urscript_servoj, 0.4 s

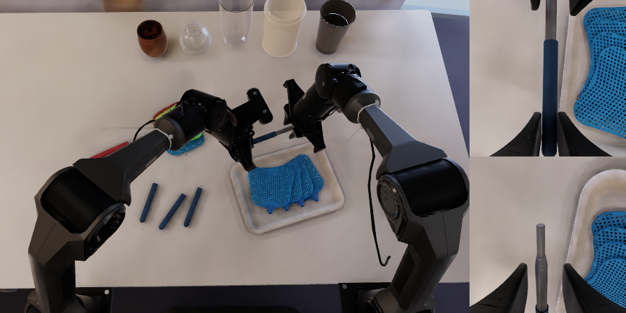R joints 18 114 -84 14 59 76, 384 -146 81, 6 21 -98, -92 -36 -14, 27. L joints -39 118 -90 -18 47 39, 347 -40 83, 13 -36 -92, -93 -37 2, 13. Camera 2 -7 858, 38 -1 -93, -1 -100 0
servoj([0.3133, 1.9965, -1.4582, 0.2522, 1.0214, 1.3340]) # right
rq_move(186) # right
servoj([-0.6761, 2.0554, -1.5627, -0.3075, 0.8216, 0.6890]) # left
rq_move(221) # left

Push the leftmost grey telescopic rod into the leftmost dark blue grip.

servoj([0.3030, 1.9941, -1.4692, 0.2450, 1.0327, 1.3334]) # right
rq_move(180) # right
servoj([-0.6671, 2.0331, -1.5218, -0.3286, 0.7934, 0.7107]) # left
rq_move(255) # left
